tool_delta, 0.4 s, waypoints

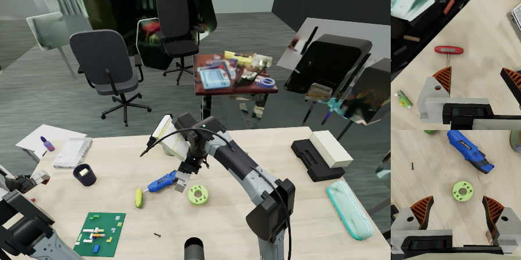R -38 619 388, -27 96 8, 30 0 95, 108. L -680 731 362, -20 94 28, 66 -9 75, 108. Camera 831, -1 71 70, 100 1 0

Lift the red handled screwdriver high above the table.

R500500500500500500500 L512466515508500498500
